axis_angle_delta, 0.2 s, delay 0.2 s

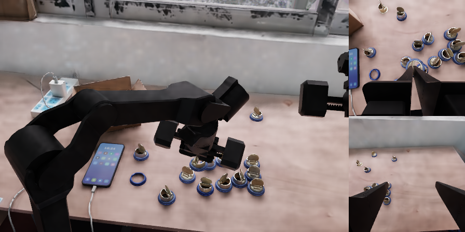R 350 -230 279, 77 0 -64, 0 -100 1, 85. L 341 42 122, 51 7 -85, -12 -98 -15, 1. Camera -197 -1 623, 79 14 -59, 18 -98 0

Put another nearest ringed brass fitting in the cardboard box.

right rotation: 0.58 -0.73 -0.36 0.1
left position: 10.3 7.5 3.1; rotation: -0.09 -0.21 0.97 17.4; gripper: 0.0
